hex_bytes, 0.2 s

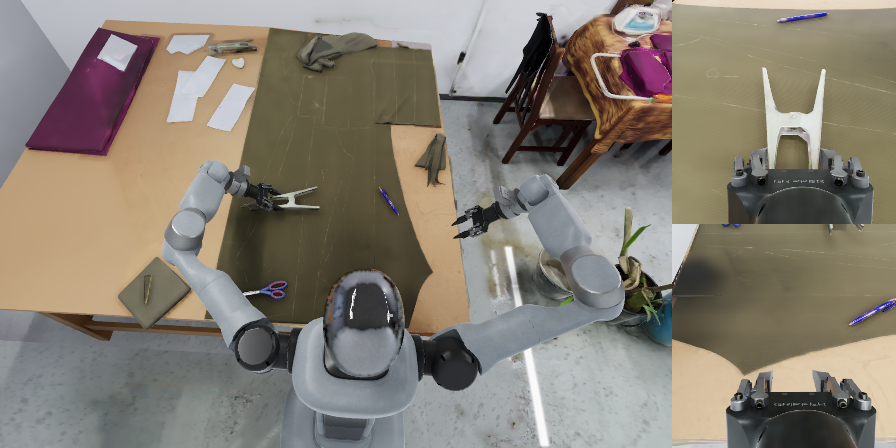R 413 1115 630, -59 81 3, 5 0 100, 48. L -203 1227 817, 69 71 11, 17 -1 -99, 62. Camera 1267, 1 86 51, 100 -1 0

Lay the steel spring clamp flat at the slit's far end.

80080080080080080086C875800797800800800CA6
